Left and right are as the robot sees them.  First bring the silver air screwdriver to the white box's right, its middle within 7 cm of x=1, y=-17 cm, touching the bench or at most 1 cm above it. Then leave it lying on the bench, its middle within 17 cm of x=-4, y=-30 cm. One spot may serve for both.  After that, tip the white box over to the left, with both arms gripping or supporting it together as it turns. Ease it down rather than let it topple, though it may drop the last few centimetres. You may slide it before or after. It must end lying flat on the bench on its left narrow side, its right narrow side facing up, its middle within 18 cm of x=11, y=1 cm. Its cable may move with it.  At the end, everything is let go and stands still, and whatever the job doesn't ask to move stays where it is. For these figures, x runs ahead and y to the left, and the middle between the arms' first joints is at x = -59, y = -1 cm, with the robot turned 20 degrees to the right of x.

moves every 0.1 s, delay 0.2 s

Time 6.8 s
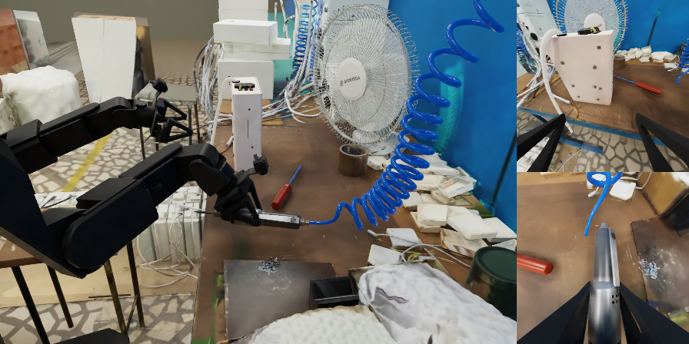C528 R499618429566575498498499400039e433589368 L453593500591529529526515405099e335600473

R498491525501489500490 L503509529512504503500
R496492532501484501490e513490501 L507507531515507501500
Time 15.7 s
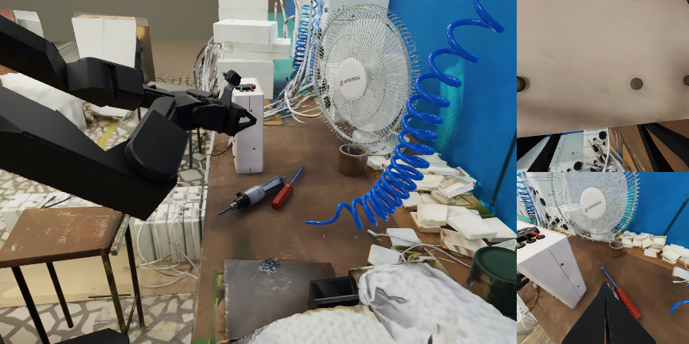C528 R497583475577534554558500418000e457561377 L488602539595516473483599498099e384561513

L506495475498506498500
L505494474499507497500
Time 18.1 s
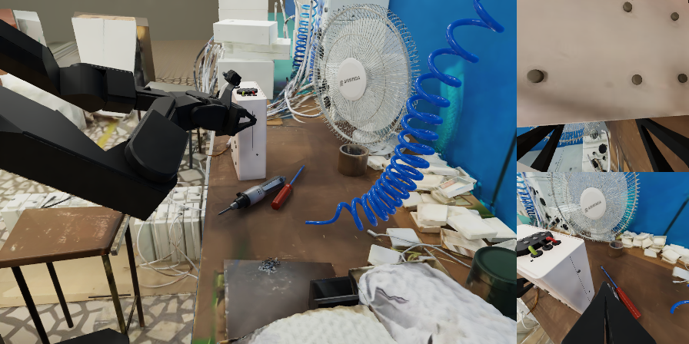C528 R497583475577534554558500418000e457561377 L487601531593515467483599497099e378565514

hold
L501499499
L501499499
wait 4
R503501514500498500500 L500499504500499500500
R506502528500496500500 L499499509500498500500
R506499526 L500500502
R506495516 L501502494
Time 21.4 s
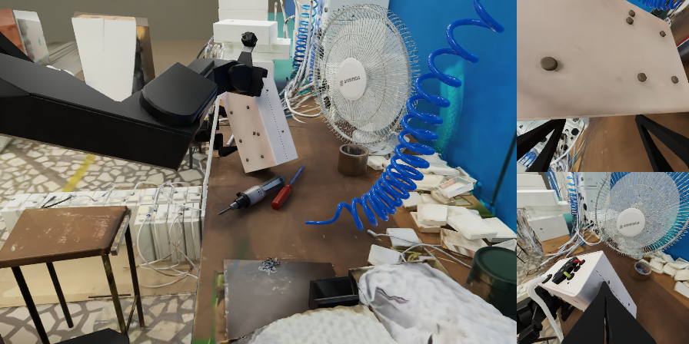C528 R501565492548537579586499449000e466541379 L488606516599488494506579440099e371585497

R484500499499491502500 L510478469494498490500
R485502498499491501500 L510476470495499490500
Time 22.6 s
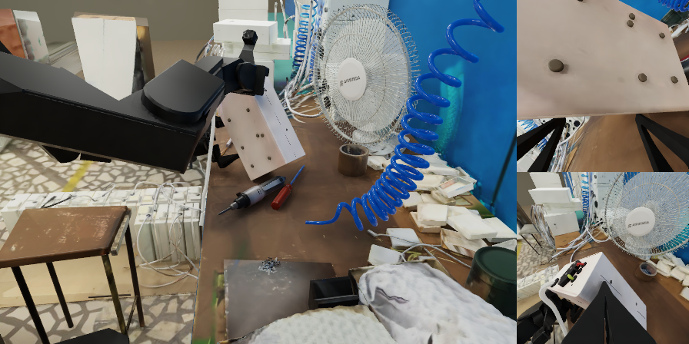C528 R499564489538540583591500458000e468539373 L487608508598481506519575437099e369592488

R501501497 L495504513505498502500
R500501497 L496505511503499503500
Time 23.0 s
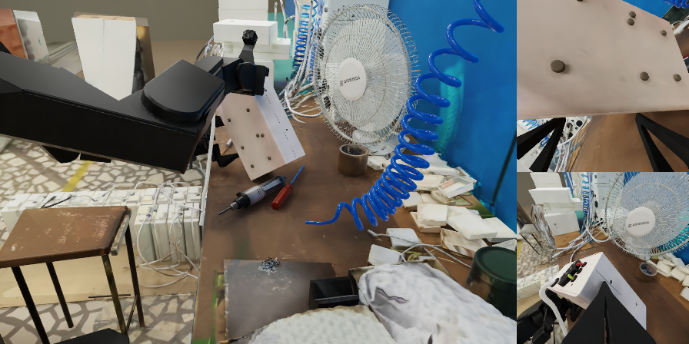C528 R499564489538540583591500458000e468539373 L486607509598480507520576439099e369592488

L497506510503499503500
R500501498 L497506510503499503500
L498505509502500503500
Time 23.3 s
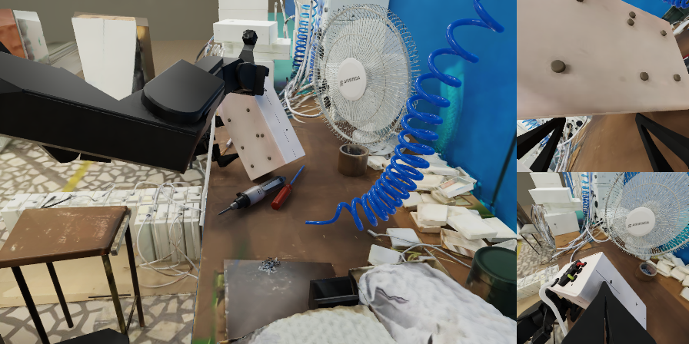C528 R499564489538540583591500458000e468539373 L486607509598480507520577439099e369592488

L498504507
R502500498 L499502507
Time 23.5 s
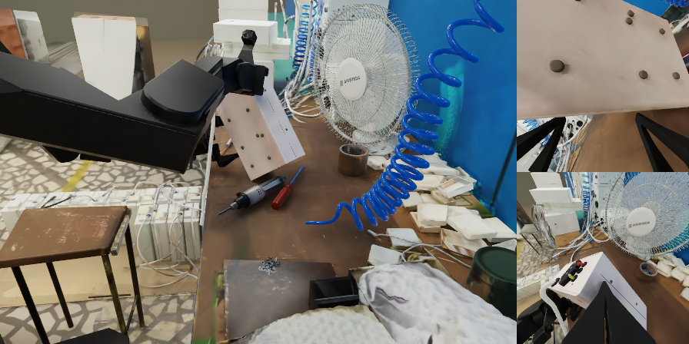C528 R498564489538540584591500459000e468539373 L486607510598481506519578440099e368591489

R504500497 L499502504
R503500498 L499502502
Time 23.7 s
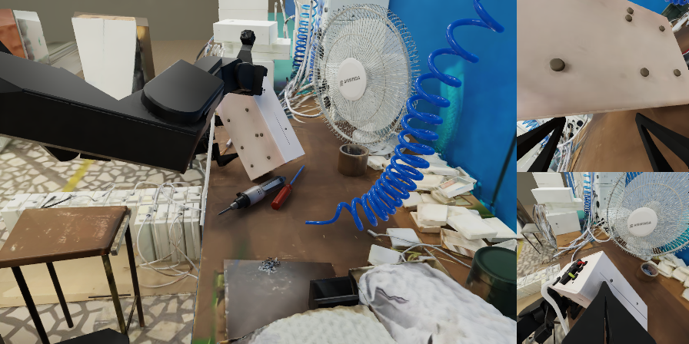C528 R498564490537540584591500459000e468539373 L486608510598481506519578440099e368591489

R502500498
hold
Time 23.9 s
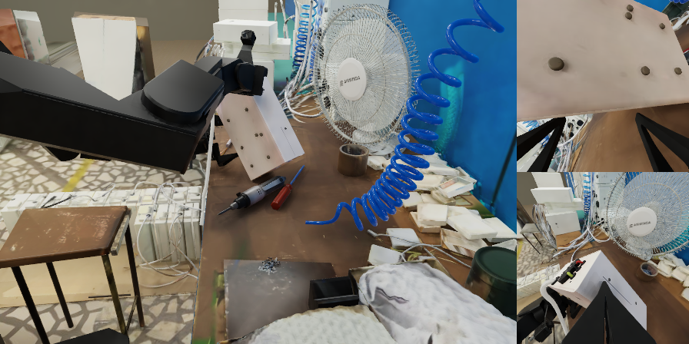C528 R499564489538540584591500459000e468539373 L486608510598481506519578440099e368591489

hold
hold
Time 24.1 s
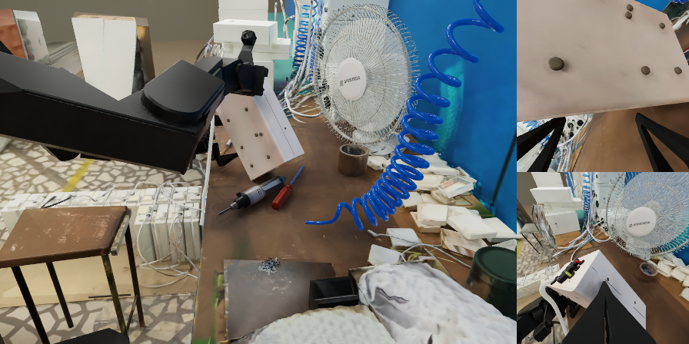C528 R499564489538540584591500459000e468539373 L486608511598482506518578441099e368591489

hold
R503501501500499500500 L495494499497495500500
R505501502500498500500 L490487499495491500500
R508502501500499501500 L486478493494491498500
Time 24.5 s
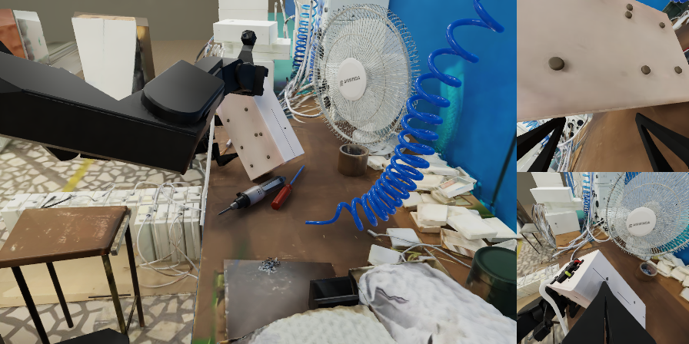C528 R498564489536540584592500461000e468539373 L486608512598484510519578441099e367592489

R511504501500499501500 L486475493494490497500
R500501506500498501500 L498466488497496493500
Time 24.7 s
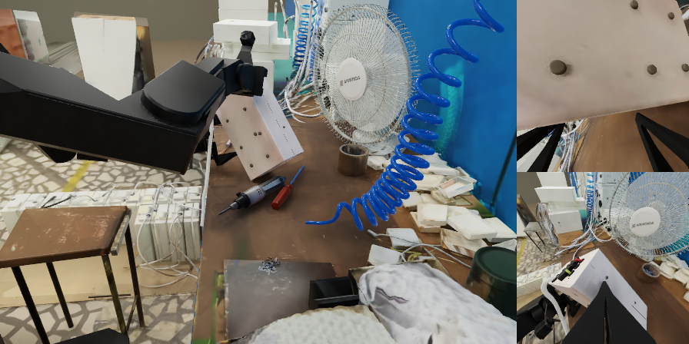C528 R498565489535540585593499462000e468539373 L483607512598487518521577440099e363593488

R491497510501498501500 L508459482500503489500
R485494512502496501500 L514455481500505488500
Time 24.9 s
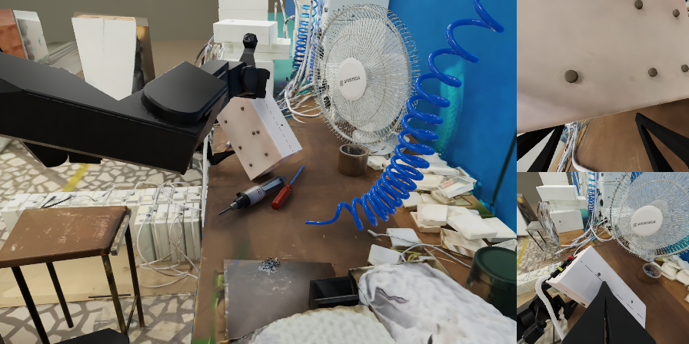C528 R500566489534541585593500463000e468539373 L480606512597489523523576439099e360594487

R482495514501496501500 L515458482500504489500
R480497514501495501500 L512468484498503490500
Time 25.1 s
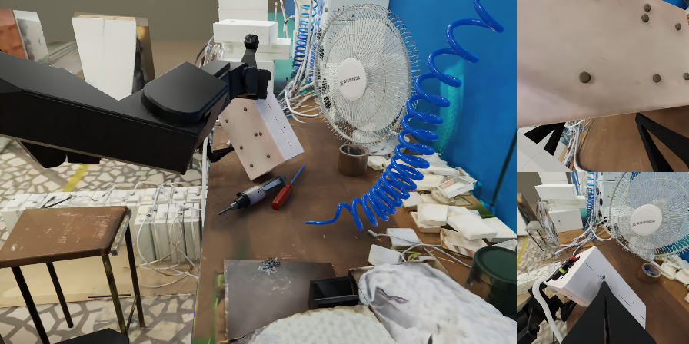C528 R500566489534541585593500463000e468539373 L481602510597485521525575439099e360594486

R479497513501495501500 L512470484497504489500
R478500513500496502500 L512475484495505489500
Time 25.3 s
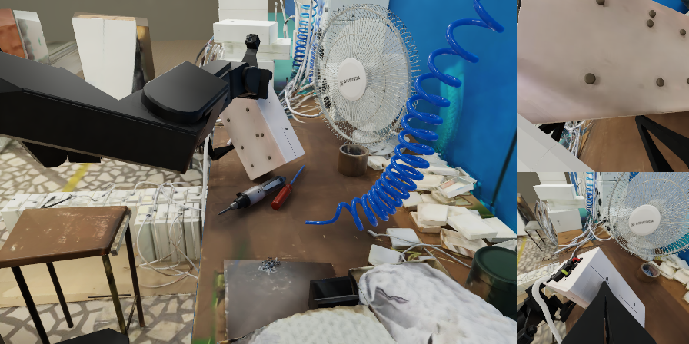C528 R500566489534541585593500463000e468538373 L481602510597485521525575439099e361594486

R477502512500496502500 L512479485493505489500
R477504513501496501500 L510484488493505492500
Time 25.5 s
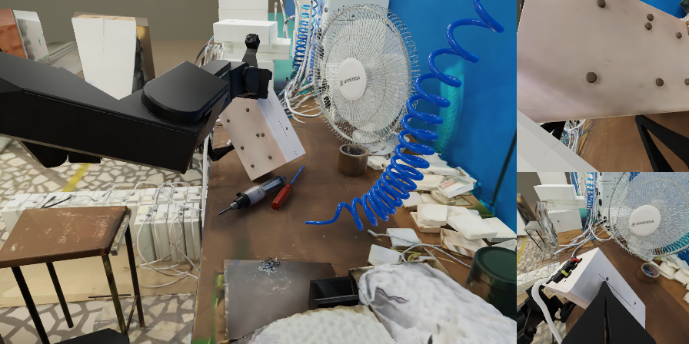C528 R500566489534540585593500463000e468538373 L481602509597482519526573437099e361595486

R476507512502496500500 L509489491494505496500
R475511514501496501500 L505492495494505497500
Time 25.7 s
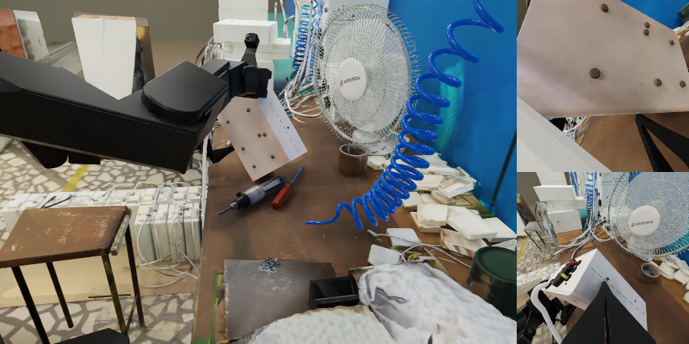C528 R499565489534540585593500463000e468539373 L481603509597481517526570433099e361595486

R475514515500496501500 L501495498494506499500
R475517518499497502500 L496494507493505500485
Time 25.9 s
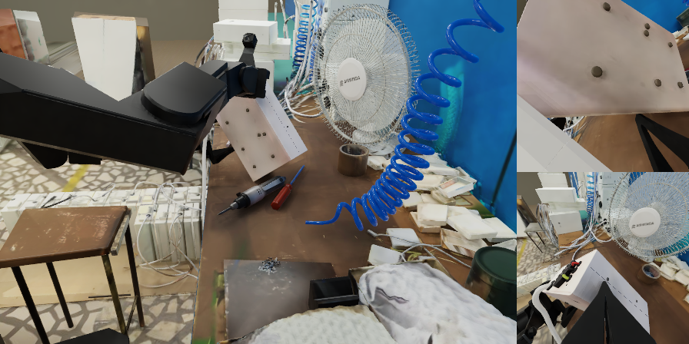C528 R498565490534538586593500463000e468539373 L481604509597482515524567430099e361595486

R476520519498498502500 L492493512493505501485
R478523518496498502500 L490492514493505502467
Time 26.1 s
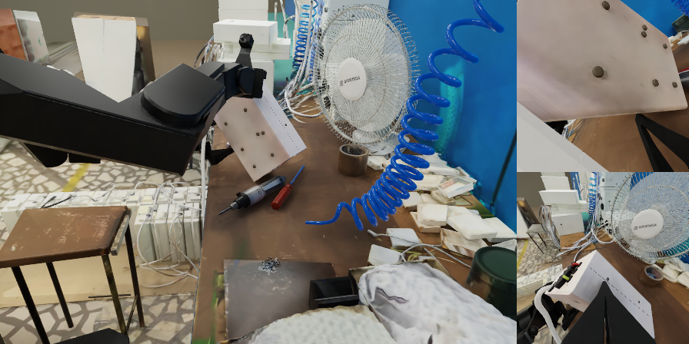C528 R496566492534537587593500464000e467540375 L480606510598485513520563425092e360594488

R482526515495498502500 L489489516492505502475
R489528510495499502500 L493487517492505500465
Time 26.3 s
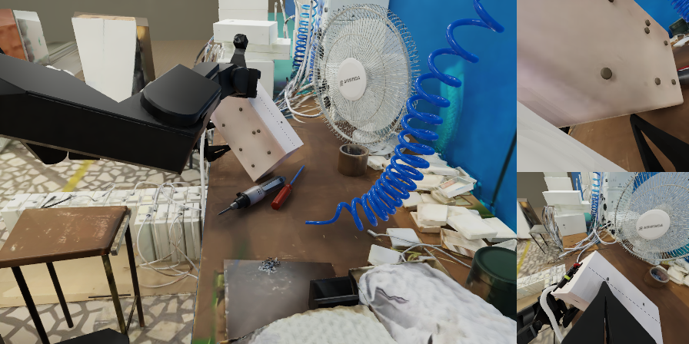C528 R491567496532537587594500465000e466541378 L477607514599490511515559421071e357592491

R493527507496500502500 L497486516492504499479
R494527506496500502500 L501489519490504500466
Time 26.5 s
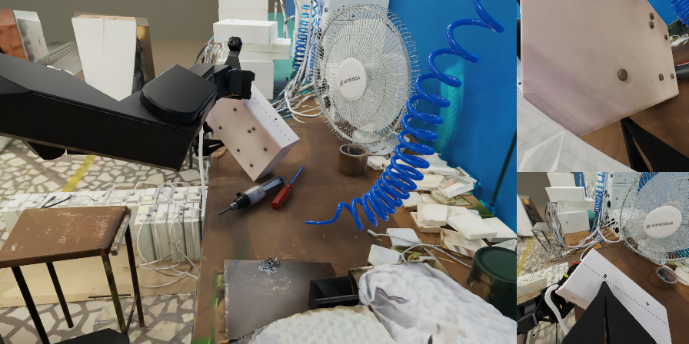C528 R489570499531539587594500467000e465542381 L474609519600496507508553416039e354590495

R492526506495498502500 L505493522490504500478
R492526506495498502500 L508495519491504500478
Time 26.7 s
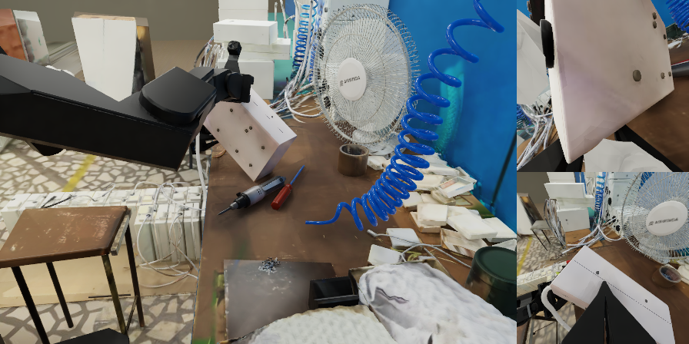C528 R488572499530540587594500467000e464542382 L473611521600499505505547412023e354589497

R494528504495499502500 L509499516490503500491
R496528501495499502500 L505499511490501501500
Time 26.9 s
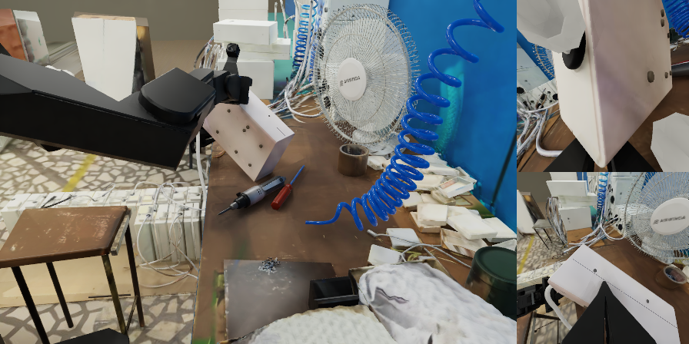C528 R487574501528541587595500469000e464542384 L473613525600502502501541409001e356587499

R499528498495500503500 L501498508491499502500
R500528498495501502500 L497493506490499502500
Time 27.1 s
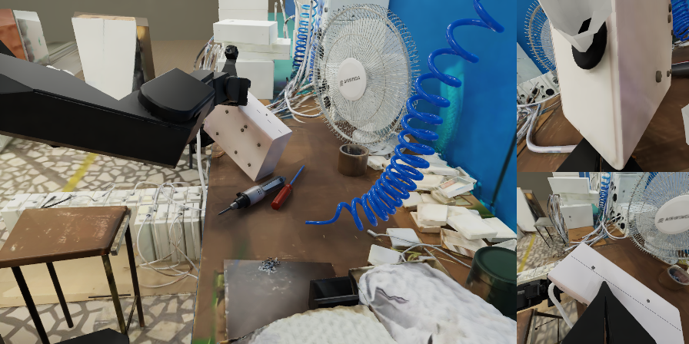C528 R486576502527542587596500471000e463542385 L473617526600506501499534406000e357586501

R500528499495501502500 L494492508489498503500
R497529500495501502500 L492490509489497503500
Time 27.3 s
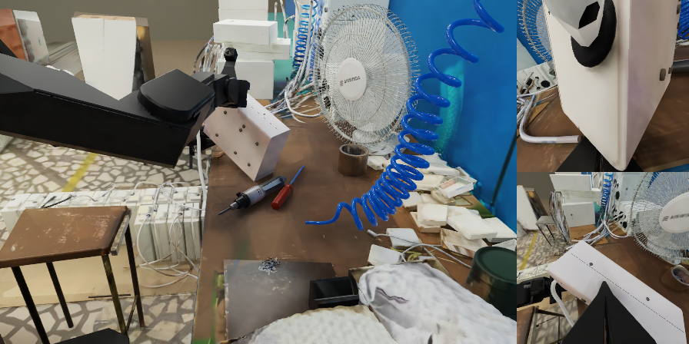C528 R485577503526543587596500472000e463543386 L471621526599514500496524403000e356586501

R496528502496502502500 L493485508490497502500
R496525503497502502500 L494479507493498500500
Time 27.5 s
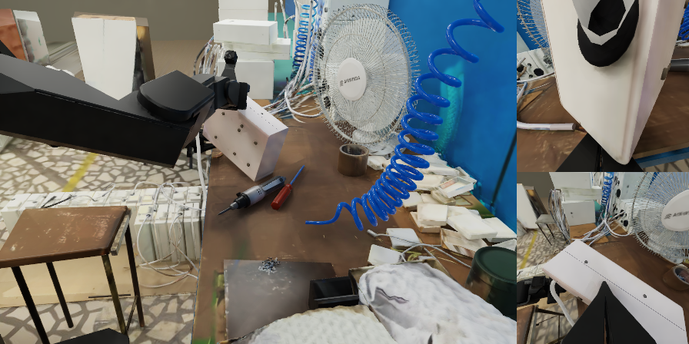C528 R485580503525544586596500472000e462544387 L467625527597522500497514401000e354587500

R497523502497501501500 L494474506496498499500
R500520500497501500500 L493473506498498498500
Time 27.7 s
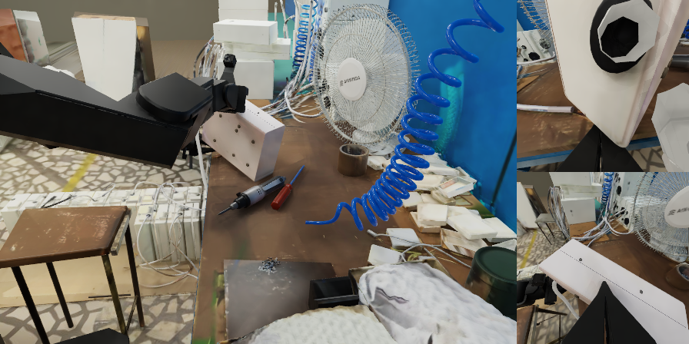C528 R484581505525544586596501472000e461544388 L465627527596527500498509400000e352587500

R500514501 L491475502499500497500
R498501506 L487485497497500498500
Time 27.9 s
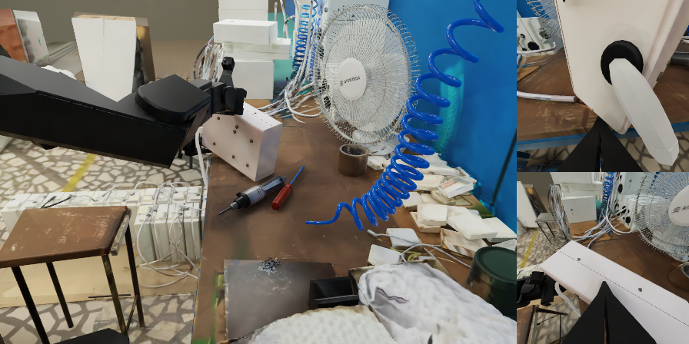C528 R483585504525545585596500471000e460545389 L461627529595530502500507400000e349587500

R493493511501500500500 L473506500495498503500
R490490514 L462520500494498506500
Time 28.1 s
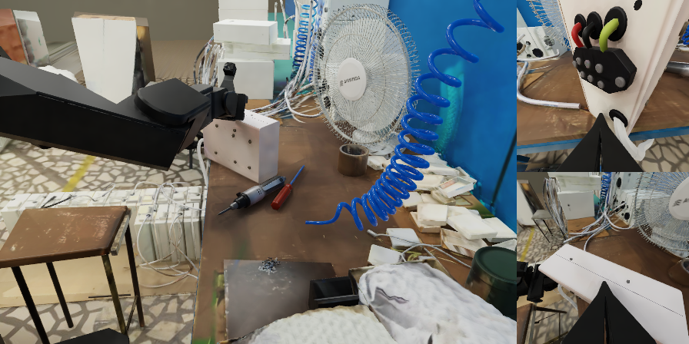C528 R484586504526546585595500470000e460546389 L460621529596528501500505400000e346587499

R488489515 L461518499494498505500
R492490511 L475507501497498502500
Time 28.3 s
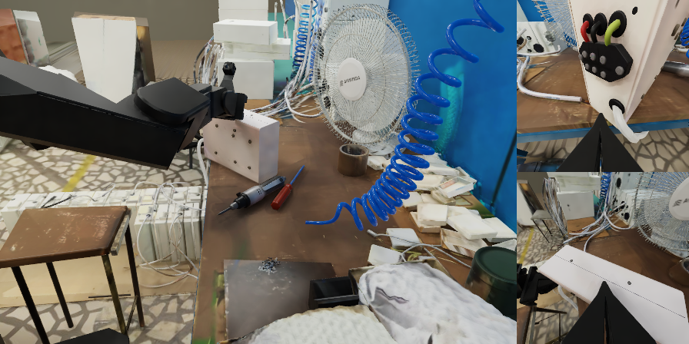C528 R483586506526546585596500470000e459545390 L454625528595532500500501400000e342588499

R493480500502500499520 L475493501499499500520
R493470490501500499520 L471483500499500499520
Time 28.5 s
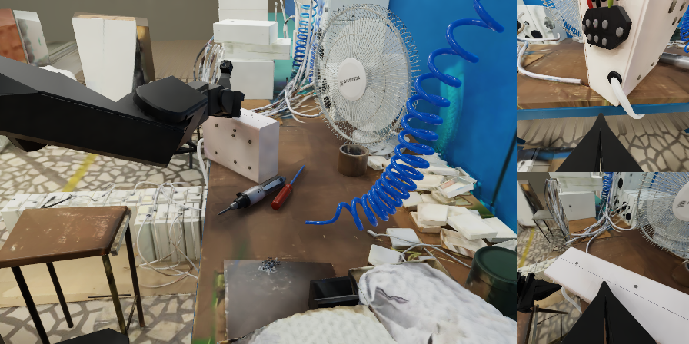C528 R481585507526546585596500471000e459545391 L448628528594535501502498400000e337588498

R486462481502497500540e517486473 L466474502501500498540
R491459474503499500527e519486467 L467471501501500499527
